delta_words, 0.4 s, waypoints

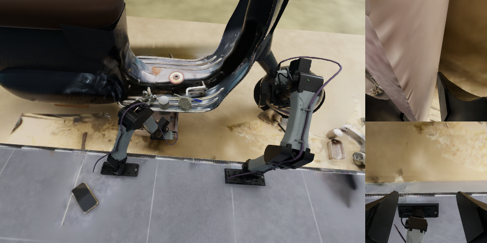R 408 635 441, 4 89 45, 100 -1 -7, 87. L -191 1089 503, -2 93 36, -6 36 -93, 31. Camera 866, 1 87 49, 100 -1 0

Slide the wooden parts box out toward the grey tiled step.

R right 0 L right 1 up 45 away 6 tipaway 3 ccw 1 close 31
